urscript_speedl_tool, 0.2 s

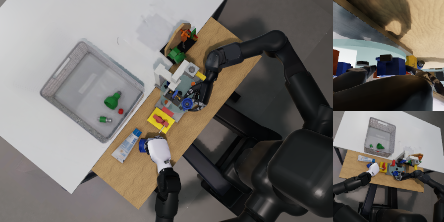R 89 1300 171, -73 64 -26, 33 0 -94, 47, tips -31 89 162, -35 153 177, -32 94 110, -52 98 108, -68 101 103. L -47 1304 -9, -38 92 1, 1 -1 100, 49, tips -7 104 161, -6 175 166, 9 105 109, 27 109 111, 48 115 108. Camera 1351, 0 99 10, 100 0 0

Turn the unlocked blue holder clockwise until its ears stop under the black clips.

speedl(in_tool([-0.001, 0.001, -0.004, 0.01, 0.01, 0.02]), a=5) # right
rq_move(68) # right
set_thumb([0.000, 0.000, 0.000]) # right
set_index([0.000, 0.000, 0.000]) # right
set_middle([0.000, 0.000, 0.000]) # right
set_ring([0.000, 0.000, 0.000]) # right
set_little([0.000, 0.000, 0.000]) # right
speedl(in_tool([0.000, 0.000, 0.000, 0.00, 0.00, 0.00]), a=5) # left
rq_move(62) # left
set_thumb([0.000, 0.000, 0.000]) # left
set_index([0.000, 0.000, 0.000]) # left
set_middle([0.000, 0.000, 0.000]) # left
set_ring([0.000, 0.000, 0.000]) # left
set_little([0.000, 0.000, 0.000]) # left
